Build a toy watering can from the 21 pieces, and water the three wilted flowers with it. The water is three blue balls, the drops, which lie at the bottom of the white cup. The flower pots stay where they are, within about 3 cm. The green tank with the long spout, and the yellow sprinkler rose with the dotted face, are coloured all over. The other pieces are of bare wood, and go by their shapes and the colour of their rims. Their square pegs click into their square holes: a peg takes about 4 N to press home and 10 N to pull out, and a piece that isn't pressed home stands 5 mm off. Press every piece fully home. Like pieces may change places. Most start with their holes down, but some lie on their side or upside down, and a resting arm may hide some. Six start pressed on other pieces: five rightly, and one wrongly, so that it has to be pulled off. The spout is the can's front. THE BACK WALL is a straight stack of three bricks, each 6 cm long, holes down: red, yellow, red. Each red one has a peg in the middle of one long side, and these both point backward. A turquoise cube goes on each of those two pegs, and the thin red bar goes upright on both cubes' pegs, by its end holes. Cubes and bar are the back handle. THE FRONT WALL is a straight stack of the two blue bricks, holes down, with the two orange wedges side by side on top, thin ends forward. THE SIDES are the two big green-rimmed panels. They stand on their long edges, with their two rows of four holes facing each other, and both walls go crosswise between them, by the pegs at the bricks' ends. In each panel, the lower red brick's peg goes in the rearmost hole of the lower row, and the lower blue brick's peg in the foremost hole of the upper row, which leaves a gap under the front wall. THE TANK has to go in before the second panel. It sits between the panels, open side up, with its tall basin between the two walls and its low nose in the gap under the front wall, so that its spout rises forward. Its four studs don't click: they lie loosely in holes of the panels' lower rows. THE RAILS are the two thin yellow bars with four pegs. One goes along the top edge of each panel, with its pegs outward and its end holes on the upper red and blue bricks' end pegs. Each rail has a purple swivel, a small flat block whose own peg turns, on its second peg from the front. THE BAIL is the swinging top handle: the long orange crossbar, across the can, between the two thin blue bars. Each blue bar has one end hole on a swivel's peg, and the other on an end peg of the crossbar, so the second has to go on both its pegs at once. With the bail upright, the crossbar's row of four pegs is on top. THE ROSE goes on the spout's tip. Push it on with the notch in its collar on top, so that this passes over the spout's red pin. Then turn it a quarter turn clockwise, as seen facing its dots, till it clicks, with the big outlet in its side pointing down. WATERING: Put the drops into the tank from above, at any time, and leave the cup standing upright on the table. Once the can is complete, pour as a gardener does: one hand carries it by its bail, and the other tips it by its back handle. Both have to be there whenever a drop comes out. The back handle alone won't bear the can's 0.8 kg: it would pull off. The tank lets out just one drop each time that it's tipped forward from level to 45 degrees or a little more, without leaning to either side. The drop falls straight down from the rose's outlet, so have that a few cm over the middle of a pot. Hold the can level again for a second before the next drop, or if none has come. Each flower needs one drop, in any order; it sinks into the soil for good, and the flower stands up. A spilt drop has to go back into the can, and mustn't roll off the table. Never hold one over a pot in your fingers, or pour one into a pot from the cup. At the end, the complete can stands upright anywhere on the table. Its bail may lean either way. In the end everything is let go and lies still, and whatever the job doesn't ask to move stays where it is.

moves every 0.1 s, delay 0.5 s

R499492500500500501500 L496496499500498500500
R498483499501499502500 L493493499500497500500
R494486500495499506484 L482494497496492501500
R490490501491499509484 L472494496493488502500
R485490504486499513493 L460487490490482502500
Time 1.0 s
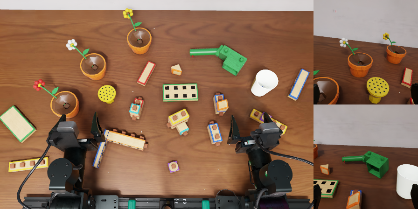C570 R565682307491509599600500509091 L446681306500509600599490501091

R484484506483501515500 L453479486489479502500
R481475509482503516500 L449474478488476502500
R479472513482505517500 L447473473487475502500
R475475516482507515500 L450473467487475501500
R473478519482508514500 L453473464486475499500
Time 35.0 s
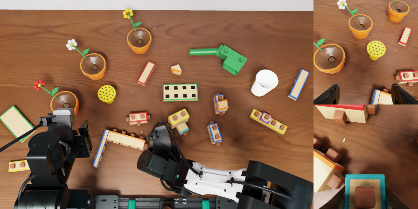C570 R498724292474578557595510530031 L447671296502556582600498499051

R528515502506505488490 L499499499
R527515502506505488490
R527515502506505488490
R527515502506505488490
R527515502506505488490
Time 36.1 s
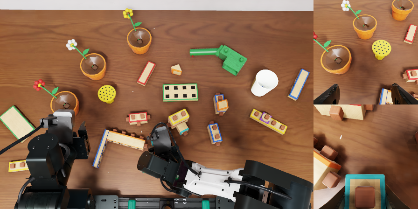C570 R500726292476578557595507530031 L446672296500557582600502499051

R515504504505504494490 L501497500
R515504504505504494490 L501498500
R514504504504503494490 L501497501
R514504504504503494490 L501497501
R514504504504503495490 L501497501
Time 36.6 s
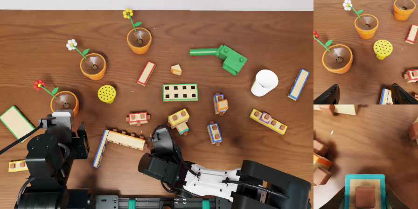C570 R501727292479578559596504529031 L445672296499557582600502500051

R514504504504503495490 L502497501
R514504504504503494490 L502497501
R514504504504503494490 L501497501
R514504504504503495490 L501497501
R507502502502502497490 L502497501
R500500500500500500490 L502497501
L502497501
L502497501
L502497501
L502497501
L502497501
L502497501
L502497501
L502497501
L501497501
L501497501
L502497501
L501498501
L501497500
L501498500
L501497501
L501497501
L501497501
L501497501
L501497501
L501497501
L501497501
L501497501
L501498500
L501498500
L500498500
R500500500500500500521 L500498500
R500500500500500500521 L500498500
R500500500500500500517 L500498500
L500497500
R501500502 L500498500
R501500502 L500498500
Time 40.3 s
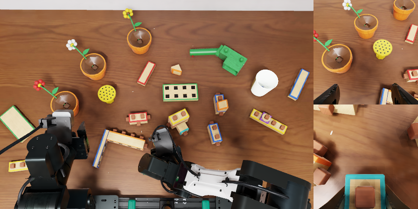C570 R501727292479578559596504529033 L445672296499557582600502500051

R502498500 L502498502500502501500
R502497499 L503499503499504502500
R503494496 L507501507495509505524
R504492494 L512501510493514508524
R500481494 L518504515489522512512
R496472495503501504500 L524508518487528515500
R495463499503502506500 L530513520486535517500
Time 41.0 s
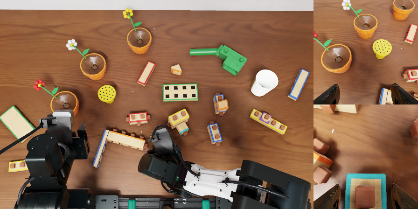C570 R501727291479579558596504529051 L446672296500558582600502499051

R495457504503503507500 L533516520486539518500
R500449515503504507500 L535519520486543517500
R503443523503504506500 L537521520487545516500
R511437533503505506500 L539525518489546513500
R517435537503504505500 L540529515489547511500
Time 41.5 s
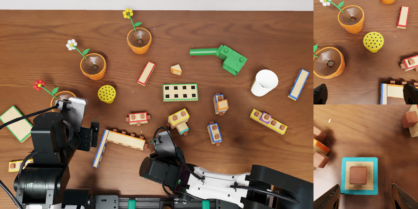C570 R504725288481581556595502530051 L451675301509570571596512476075

R525434535504504505500 L540530512490547508500
R529434532504502504500 L541533511491547505500
R535435525504502504500 L539535507492544503500
R539436521505501503500 L537535504492541501500
R544440513506501503500 L531531501494533499500
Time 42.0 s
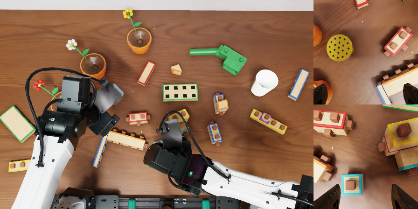C570 R509707294482580557597505523051 L464687310524588541566516427075

R547444508508501503500 L526527499496527498500
R553456501509501502500 L519518498498519497500
R557465496510501501500 L515512500500513497500
R558481490511501499500 L510505502501507497500
R557496484511501497500 L508502501501504498500
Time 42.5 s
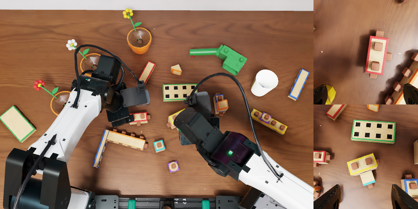C570 R528681305486579560599507513051 L478704315532595508513504401075

R550511480510500494500 L506500501501503498500
R542514481510500492500 L505500501500502498500
R529513485509498492500 L505500501
R521511488507498492500 L505500501
R511508493504497494500 L504499501
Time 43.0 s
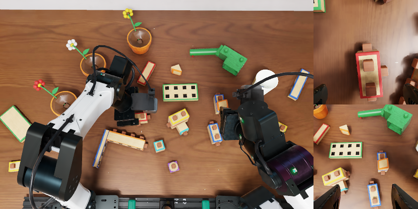C570 R554669304491569572599510503051 L482710314533594500498501400075

R505504496503497496500 L504499501
R501502499502497497500 L504499501
R500501499502497498500 L504500501
L504500501
L504500500
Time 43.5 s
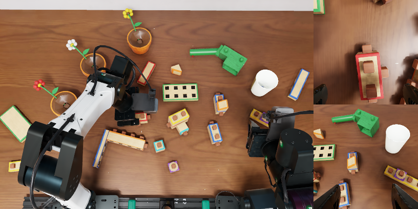C570 R569673297501560580600502497051 L482710314533594500497501400075

L503499501
L503499501
L503499501
L503500500
L503500500
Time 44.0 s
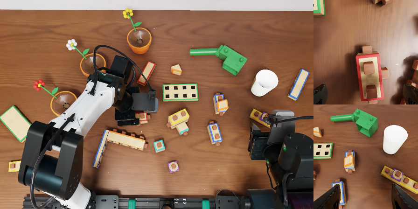C570 R570674297500560580600500500051 L482710314533594500496501400075

L502500500
L502500500
L502500500
L502500500
L502500500
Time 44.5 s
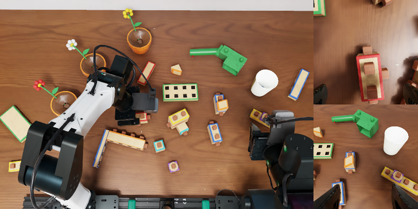C570 R570674297500559581600500501051 L482710315534594500496501400075

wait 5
L501502500500499500500
L502504499500497500500
L503509497499494499500
L503514493497490499500
L502522487494489500500
L502526484493490501500
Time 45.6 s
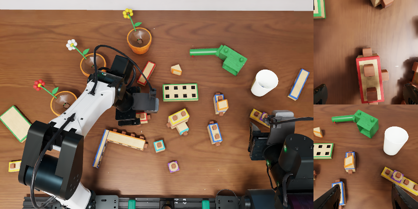C570 R570674297500559581600500501051 L483710315535594500496502400075

L502527486493492501500
L500527487493494502500
L499524487494495502500
L498522487495496502500
L497518487495496502500
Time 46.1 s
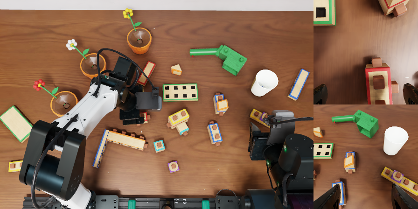C570 R570674297500559581600500501051 L486712317537593506500506400075

L495517488495496503500
L495514488495497503500
L494512488495497503500
L493511489496497502500
L493510490496497502500
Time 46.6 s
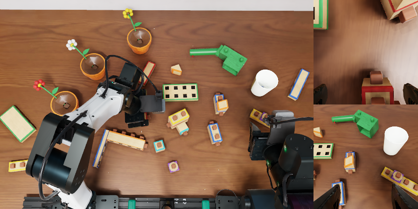C570 R570674297500559581600500501051 L489719317538592505504504400075

L493510489496497503500
L493509489495497503500
L492509489495497503500
L492509489496497502500
L493508489496497502500
